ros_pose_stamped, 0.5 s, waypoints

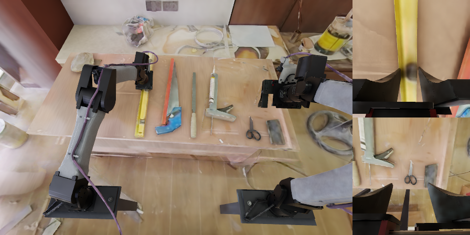R 357 -363 202, 56 -1 -83, -2 -100 -1, 86. L 580 198 23, 53 1 -85, -1 -100 -2, 41. Camera -29 2 759, 49 2 -87, 2 -100 -1
right_pose: {position: {x: 0.3569, y: -0.3632, z: 0.2022}, orientation: {x: -0.956, y: 0.012, z: -0.294, w: 0.000}}
right_gripper: {position: 0.0863}
left_pose: {position: {x: 0.5796, y: 0.1978, z: 0.0227}, orientation: {x: -0.961, y: 0.006, z: -0.278, w: 0.007}}
left_gripper: {position: 0.0410}

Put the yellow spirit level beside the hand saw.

right_gripper: {position: 0.0868}
left_pose: {position: {x: 0.5952, y: 0.1910, z: 0.0220}, orientation: {x: -0.952, y: 0.017, z: -0.305, w: -0.006}}
left_gripper: {position: 0.0000}
